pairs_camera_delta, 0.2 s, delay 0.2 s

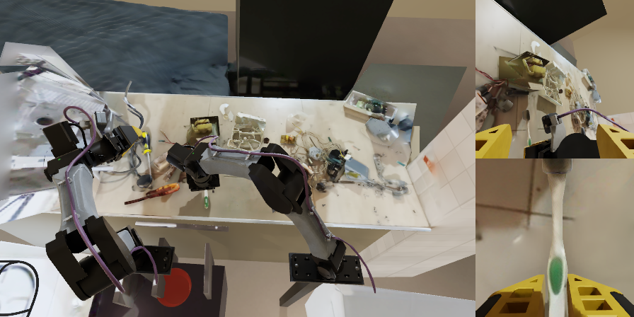R -111 89 958, -1 32 95, 99 -11 5, 12. L -297 -60 796, 59 -43 68, 59 -35 -73, 60. Camera 877, 1 -55 -84

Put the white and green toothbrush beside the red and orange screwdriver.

R: position x=-1 y=-10 z=-19 rotation rx=+0.4 ry=-0.6 rz=+0.3 grip=-4 | L: position x=+0 y=+0 z=+0
